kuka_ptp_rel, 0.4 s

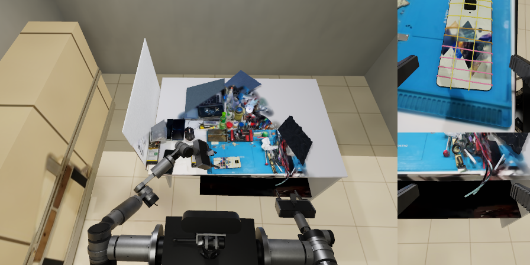R joints 65 -70 -68 -139 28 64 1, 318 -408 132, 80 -2 -61, -1 -100 3, 92. L joints -131 -105 134 -55 -45 61 41, 531 -52 59, 12 -65 -75, -99 -17 -1, 91. Camera -92 19 1346, 53 3 -84, 3 -100 -1

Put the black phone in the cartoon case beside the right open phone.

L: PTP_REL {A1 3.43, A2 3.51, A3 0.82, A4 -9.51, A5 4.08, A6 1.97, A7 -8.62}
L: GRIP(92.0)
